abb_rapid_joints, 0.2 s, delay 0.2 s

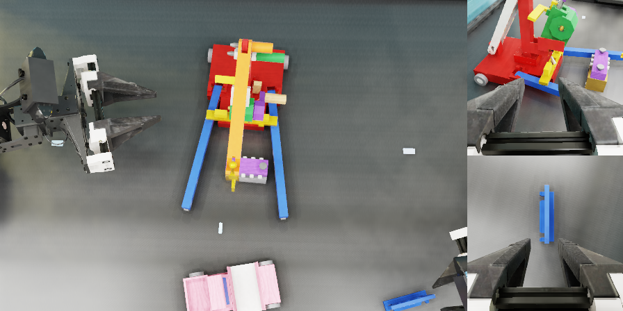R joints 53 -31 70 -32 29 56, -129 -272 63, -15 48 -87, 96 29 0, 26. L joints 23 15 71 9 -78 -1, 110 120 101, 24 -96 -17, -97 -24 2, 31. Camera -149 -10 780, 27 2 -96, 3 -100 -1
T_ROB_R: MoveAbsJ [53.2,-30.6,69.8,-31.6,29.5,56.3], vmax, fine, tool0;
T_ROB_R: g_MoveTo 25.8;
T_ROB_L: MoveAbsJ [23.2,15.1,71.4,9.4,-77.6,-0.6], vmax, fine, tool0;
T_ROB_L: g_MoveTo 31.3;

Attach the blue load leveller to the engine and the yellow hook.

T_ROB_R: MoveAbsJ [50.5,-24.5,70.3,-38.8,23.3,62.8], vmax, fine, tool0;
T_ROB_R: g_MoveTo 26.6;
T_ROB_L: g_MoveTo 31.9;
